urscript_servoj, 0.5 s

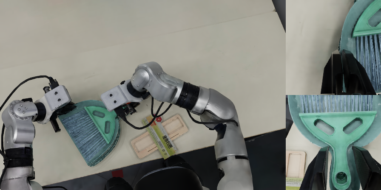R joints -84 -26 58 18 25 34 70, 286 70 112, -22 60 -77, 94 34 -1, 32. L joints -60 69 -48 24 -35 13 -74, 331 188 96, 15 -65 -75, -97 -24 1, 3. Camera 88 38 937, 26 -6 -96, -23 -97 0
servoj([-1.4653, -0.4467, 1.0148, 0.3181, 0.4421, 0.5914, 1.2265]) # right
rq_move(155) # right
servoj([-1.0447, 1.2121, -0.8344, 0.4190, -0.6072, 0.2193, -1.2951]) # left
rq_move(246) # left

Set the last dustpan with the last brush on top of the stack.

servoj([-1.4956, -0.4392, 1.0037, 0.3152, 0.4515, 0.6294, 1.2428]) # right
rq_move(157) # right
rq_move(255) # left
